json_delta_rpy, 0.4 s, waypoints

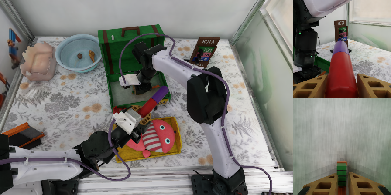R 397 -7 30, -7 32 -94, 96 28 2, 10. L 220 -27 189, 73 -68 0, -68 -73 0, 32. Camera -5 1 702, 48 -7 -88, -4 -100 6

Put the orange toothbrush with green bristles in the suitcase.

{"right": {"position": {"x": -0.9, "y": 2.8, "z": -9.7}, "rotation": {"roll": 0.5, "pitch": 1.5, "yaw": -0.2}, "grip": 0.00}, "left": {"position": {"x": 0.0, "y": 0.1, "z": 0.1}, "grip": 0.00}}
